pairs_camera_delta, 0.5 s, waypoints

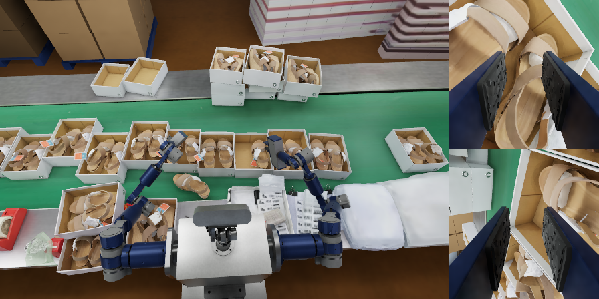R 232 -22 1328, -22 -27 94, 22 92 32, 25. L -263 -34 1392, 2 -5 100, 70 -71 -5, 28. Camera 1300, 1 -56 -83

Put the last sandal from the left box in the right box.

R: grip=+1 | L: position x=+49 y=+23 z=-24 rotation rx=+13.6 ry=+10.9 rz=-30.2 grip=-1
